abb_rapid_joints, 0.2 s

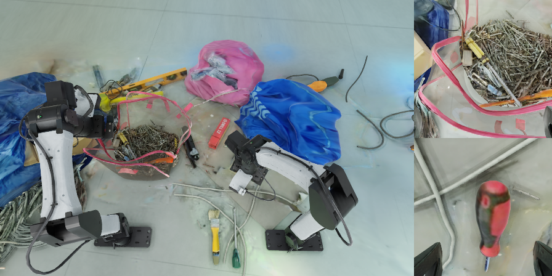R joints 40 91 64 -62 8 -109, 222 -149 82, 10 -9 -99, 50 86 -2, 76. L joints 14 76 98 -83 7 12, 275 358 307, 49 0 -87, 0 -100 1, 98. Camera -151 0 956, 52 1 -85, 2 -100 0
T_ROB_R: MoveAbsJ [40.5,90.8,63.6,-61.8,7.7,-109.2], vmax, fine, tool0;
T_ROB_R: g_MoveTo 76.0;
T_ROB_L: MoveAbsJ [13.8,76.2,97.7,-82.8,6.8,11.8], vmax, fine, tool0;
T_ROB_L: g_MoveTo 98.2;

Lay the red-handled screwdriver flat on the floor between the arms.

T_ROB_R: MoveAbsJ [40.4,91.6,61.5,-58.4,7.5,-109.2], vmax, fine, tool0;
T_ROB_R: g_MoveTo 76.8;
